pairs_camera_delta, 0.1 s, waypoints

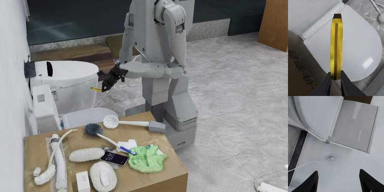R -299 -121 2349, -58 67 -45, -5 -59 -81, 59. L -283 -42 1948, -58 62 53, 34 -41 85, 14. Base. Head 9 58. Camera 1814, 0 -83 -56

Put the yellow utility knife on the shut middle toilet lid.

R: position x=+0 y=+0 z=+0 rotation rx=-0.1 ry=+0.0 rz=+0.0 grip=+1 | L: position x=-15 y=+15 z=+37 rotation rx=+1.3 ry=+0.7 rz=-1.8 grip=-14 | base forward=+0 left=+0 turn_left=+0.0 | head pan=+0.0 tilt=+0.3
